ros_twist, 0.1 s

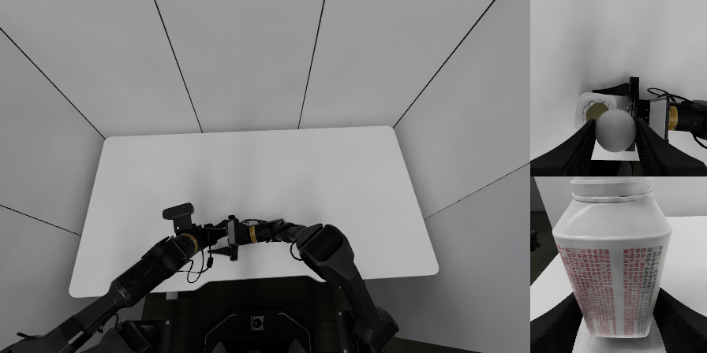R 267 135 46, -7 97 -23, 100 7 -3, 62. L 258 128 188, 44 -15 -89, 15 -96 24, 38. Camera 70 -16 920, 44 -3 -90, -3 -100 2

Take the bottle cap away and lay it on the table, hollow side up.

right_twist: {linear: {x: 0.131, y: -0.118, z: -0.001}, angular: {x: -0.03, y: 0.03, z: -1.37}}
right_gripper: {position: 0.030}
left_twist: {linear: {x: 0.026, y: -0.124, z: 0.123}, angular: {x: -1.22, y: 0.67, z: 0.58}}
left_gripper: {position: 0.015}
